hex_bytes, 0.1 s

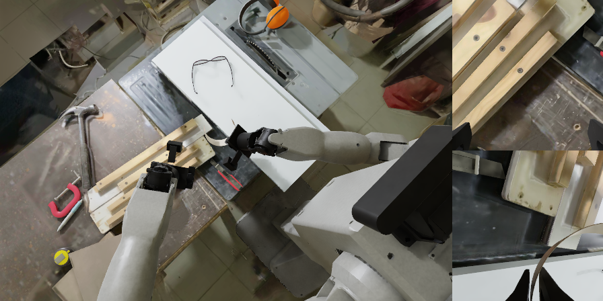R 10 1045 239, -55 82 18, -68 -56 48, 8. L -160 984 120, 6 97 22, 99 -2 -17, 88. Camera 1152, 0 98 19, 100 0 0

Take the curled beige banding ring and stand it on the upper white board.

7928037D186887487EFFF7607CF80D7C78268C400B
